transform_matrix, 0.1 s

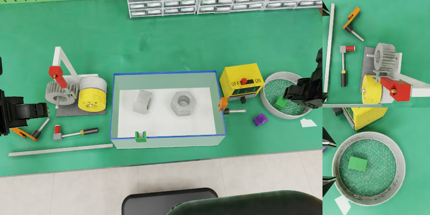R 468 -438 135, 27 -14 -95, -48 -88 -1, 47. L 446 402 257, 39 3 -92, 7 -100 0, 106. Camera 151 58 862, 41 -4 -91, -10 -99 0
right matrix: 0.834 -0.481 0.272 0.468 -0.459 -0.877 -0.142 -0.438 0.307 -0.006 -0.952 0.135; gripper: 0.047
left matrix: 0.916 0.071 0.394 0.446 0.066 -0.998 0.025 0.402 0.395 0.003 -0.919 0.257; gripper: 0.106

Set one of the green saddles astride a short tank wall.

right matrix: 0.796 -0.555 0.242 0.477 -0.533 -0.832 -0.155 -0.443 0.287 -0.005 -0.958 0.111; gripper: 0.046
left matrix: 0.916 0.071 0.394 0.446 0.066 -0.998 0.025 0.402 0.395 0.003 -0.919 0.256
